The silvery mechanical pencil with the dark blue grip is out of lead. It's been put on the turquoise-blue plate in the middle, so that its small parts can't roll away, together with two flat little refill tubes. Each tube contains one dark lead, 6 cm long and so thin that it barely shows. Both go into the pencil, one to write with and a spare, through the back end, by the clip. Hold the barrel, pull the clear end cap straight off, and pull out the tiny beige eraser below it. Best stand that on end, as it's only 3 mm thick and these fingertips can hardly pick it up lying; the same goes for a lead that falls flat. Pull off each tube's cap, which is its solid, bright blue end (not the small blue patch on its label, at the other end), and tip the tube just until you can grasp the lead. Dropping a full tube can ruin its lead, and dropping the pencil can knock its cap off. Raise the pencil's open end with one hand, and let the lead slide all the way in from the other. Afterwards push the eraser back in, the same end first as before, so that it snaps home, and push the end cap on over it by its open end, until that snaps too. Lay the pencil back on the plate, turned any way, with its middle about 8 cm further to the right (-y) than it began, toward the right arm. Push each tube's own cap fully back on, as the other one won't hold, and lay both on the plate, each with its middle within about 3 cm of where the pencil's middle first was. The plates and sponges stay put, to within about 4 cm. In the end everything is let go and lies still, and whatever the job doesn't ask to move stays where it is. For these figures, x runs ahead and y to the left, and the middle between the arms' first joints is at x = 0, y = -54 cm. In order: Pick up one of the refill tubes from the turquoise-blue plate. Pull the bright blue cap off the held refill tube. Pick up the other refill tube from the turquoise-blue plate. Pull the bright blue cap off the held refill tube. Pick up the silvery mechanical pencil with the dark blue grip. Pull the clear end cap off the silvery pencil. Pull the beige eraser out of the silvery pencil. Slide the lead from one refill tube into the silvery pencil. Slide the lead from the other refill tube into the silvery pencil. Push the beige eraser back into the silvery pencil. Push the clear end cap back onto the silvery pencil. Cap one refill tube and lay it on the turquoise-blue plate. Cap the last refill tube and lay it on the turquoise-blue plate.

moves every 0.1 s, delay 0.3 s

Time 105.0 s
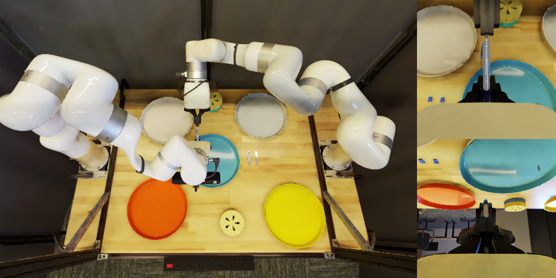C568 R489711346501561421400500499000 L489723333499579562600501501010

R500500499
R500501498
hold
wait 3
R500499501
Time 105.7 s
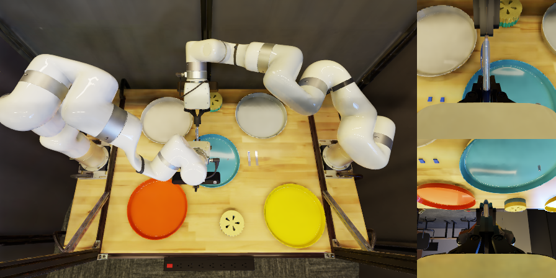C568 R489711346501561421400500499000 L489723333499579562600500501010

R500498503
R504495508501500500500
R507492513
R520490514508501501500
R531492513516501501500
R539497499521500500520
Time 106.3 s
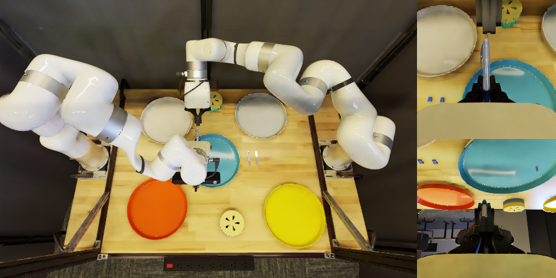C568 R491710348502561421400501498000 L489723333499579562600500501010

R541509490525500500520
R538523476525500500515
R532534469524500500500
R529540465523499499500
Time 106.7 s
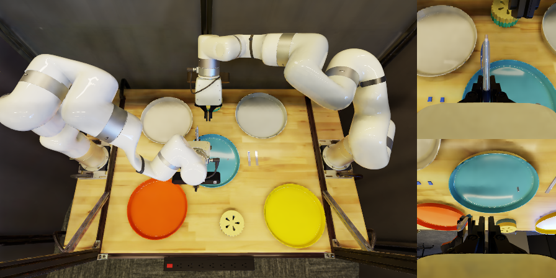C568 R504712351500583445400500499015 L489723333499579562600500501010

R528542467523499499500
R526541469521499499500
R524539471518499499500
R519533478511500499500
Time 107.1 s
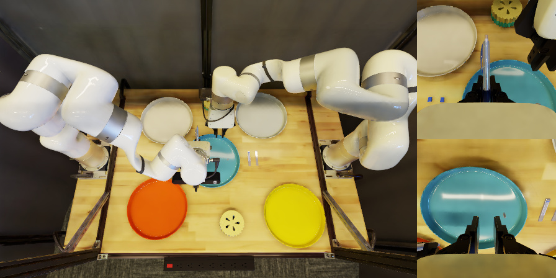C568 R514728338499598480400499500019 L489723333499579562600500501010

R514528483505500499500
R508518491
R506511495
R502504499
